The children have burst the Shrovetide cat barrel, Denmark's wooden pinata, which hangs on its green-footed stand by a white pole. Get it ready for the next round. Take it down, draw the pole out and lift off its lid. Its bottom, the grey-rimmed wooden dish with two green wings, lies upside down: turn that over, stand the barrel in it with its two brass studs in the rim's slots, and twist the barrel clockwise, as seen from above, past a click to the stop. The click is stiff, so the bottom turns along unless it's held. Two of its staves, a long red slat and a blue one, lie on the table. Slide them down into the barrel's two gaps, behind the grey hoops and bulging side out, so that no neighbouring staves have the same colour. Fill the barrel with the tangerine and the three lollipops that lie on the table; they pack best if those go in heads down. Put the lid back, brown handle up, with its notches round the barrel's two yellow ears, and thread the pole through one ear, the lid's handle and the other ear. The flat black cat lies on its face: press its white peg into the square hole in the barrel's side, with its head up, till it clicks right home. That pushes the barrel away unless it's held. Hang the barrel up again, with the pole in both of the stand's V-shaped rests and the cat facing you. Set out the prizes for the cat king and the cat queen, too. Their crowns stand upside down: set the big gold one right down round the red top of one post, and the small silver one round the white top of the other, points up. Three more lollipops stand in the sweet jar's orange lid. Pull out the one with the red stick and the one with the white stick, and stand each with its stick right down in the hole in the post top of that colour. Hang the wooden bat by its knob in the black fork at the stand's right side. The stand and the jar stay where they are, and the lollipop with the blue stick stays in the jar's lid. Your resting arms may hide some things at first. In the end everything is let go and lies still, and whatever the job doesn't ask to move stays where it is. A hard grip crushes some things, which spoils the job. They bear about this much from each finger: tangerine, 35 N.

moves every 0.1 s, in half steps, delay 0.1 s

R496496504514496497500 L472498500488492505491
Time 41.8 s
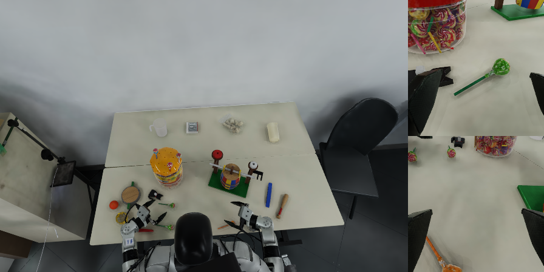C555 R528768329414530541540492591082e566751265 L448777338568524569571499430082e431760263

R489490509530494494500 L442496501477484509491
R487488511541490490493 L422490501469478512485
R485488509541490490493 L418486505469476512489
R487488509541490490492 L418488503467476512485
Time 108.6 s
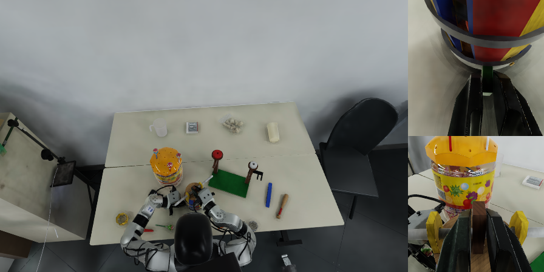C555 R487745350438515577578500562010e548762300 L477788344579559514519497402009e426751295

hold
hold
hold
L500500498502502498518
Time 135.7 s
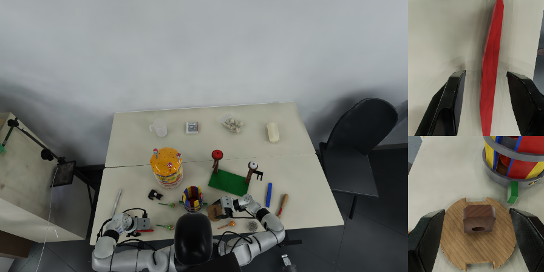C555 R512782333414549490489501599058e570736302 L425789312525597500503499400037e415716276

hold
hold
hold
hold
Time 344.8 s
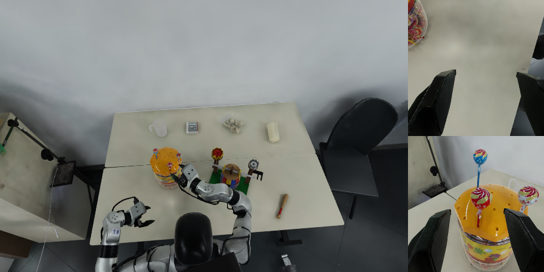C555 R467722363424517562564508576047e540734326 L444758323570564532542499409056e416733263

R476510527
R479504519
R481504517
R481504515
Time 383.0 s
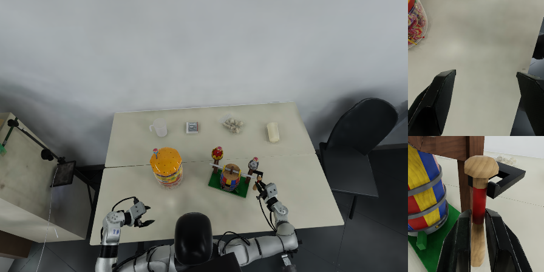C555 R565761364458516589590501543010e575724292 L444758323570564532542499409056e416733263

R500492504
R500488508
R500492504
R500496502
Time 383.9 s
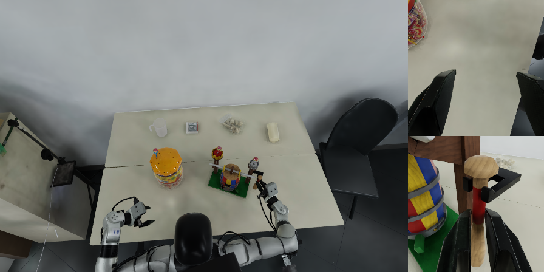C555 R566760366458515589591500542010e575725292 L444758323570564532542499409056e416733263

R505502516
R503502510
R502506506
R502510504e500520494
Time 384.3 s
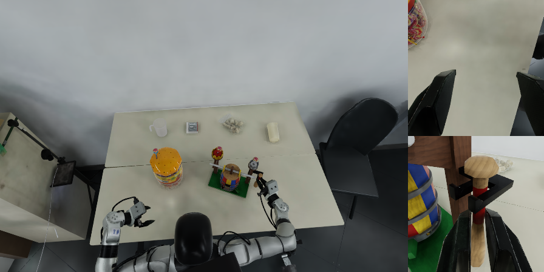C555 R567760368458516589591500543010e575726292 L444758323570564532542499409056e416733263

R500510504e500522492
R500506504
R500498506
hold
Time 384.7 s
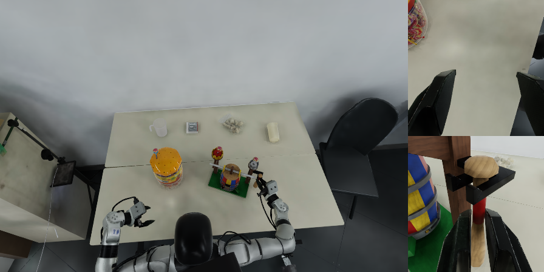C555 R567762368458516589590500543009e575729292 L444758323570564532542499409056e416733263

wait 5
R500502500
R500504500
R500504500500500500519
R500502500500500500519
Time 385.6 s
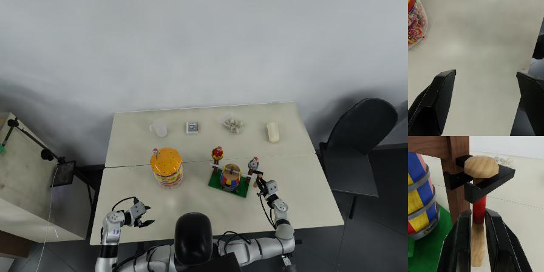C555 R567762368458516589591500543013e575730292 L444758323570564532542499409056e416733263

R500500500500500500514
hold
hold
hold
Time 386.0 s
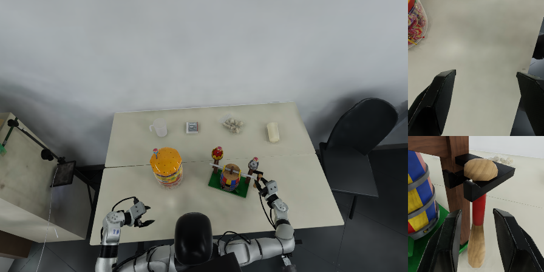C555 R567762368458516589591500542027e575729291 L444758323570564532542499409056e416733263

hold
R507500482
R516498465
R521494449
R525484449
R527482446e506486462
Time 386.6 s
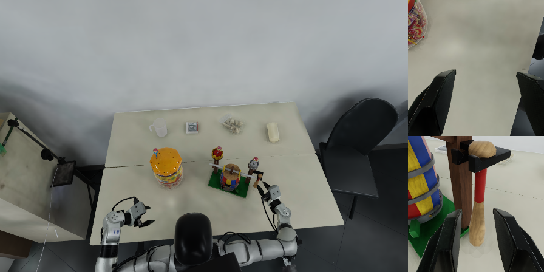C555 R570763360458518589590500543027e576727287 L444758323570564532542499409056e416733263

R525482449e506490462
R520478459506500500500
R512474473508498500500
R513480477506500500500
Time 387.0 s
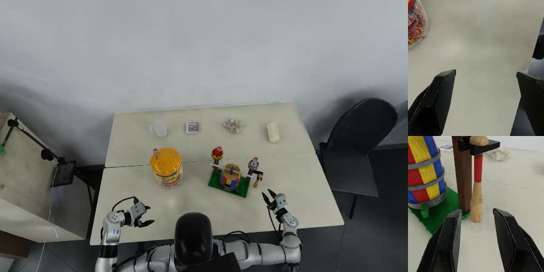C555 R574762351458517589590500543027e577725282 L444758323570564532542499409056e416733263

R513488479
R511492481e501502480
R511494483e501506476
R507494486
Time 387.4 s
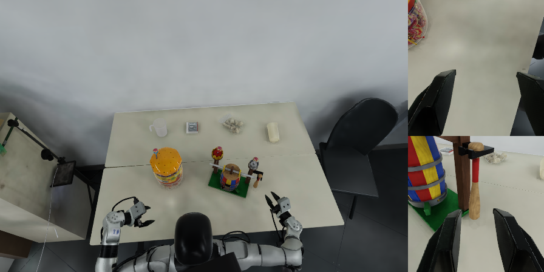C555 R577760347459516590591500541027e577724280 L444758323570564532542499409056e416733263

R507492490
R509498484
R509502484
R507500490
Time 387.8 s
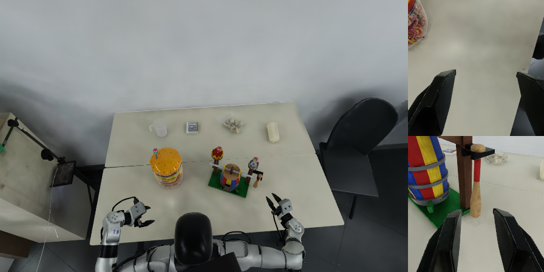C555 R577759345457516589590499544027e577724277 L444758323570564532542499409056e416733263

R506500496e501508488
R506502498e501508488
hold
hold
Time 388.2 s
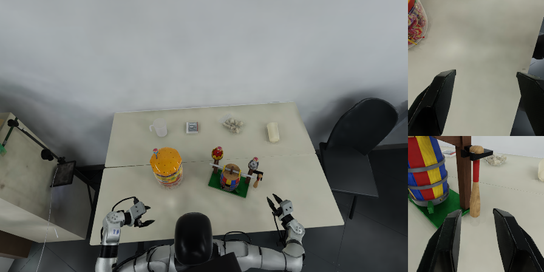C555 R578759345458514589590499543027e577725276 L444758323570564532542499409056e416733263

R502504496
R502504496
hold
hold
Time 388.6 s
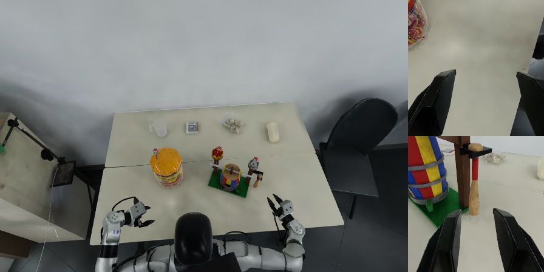C555 R578759345458515590591499542027e577725276 L444758323570564532542499409056e416733263

hold
hold
hold
hold
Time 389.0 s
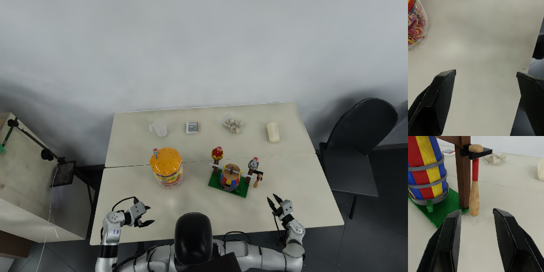C555 R578759345458515590591500542027e577725276 L444758323570564532542499409056e416733263

hold
hold
hold
hold
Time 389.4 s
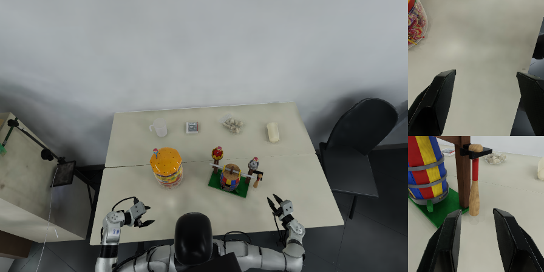C555 R578759345458515590591500542027e577725276 L444758323570564532542499409056e416733263

hold
hold
hold
hold
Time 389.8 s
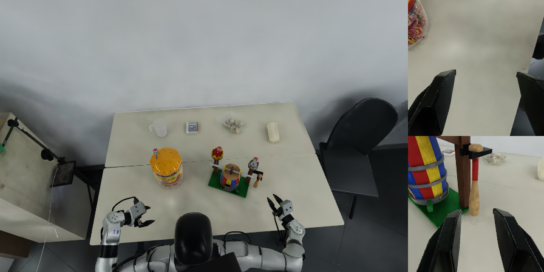C555 R578759345458515590591500542027e577725276 L444758323570564532542499409056e416733263

done
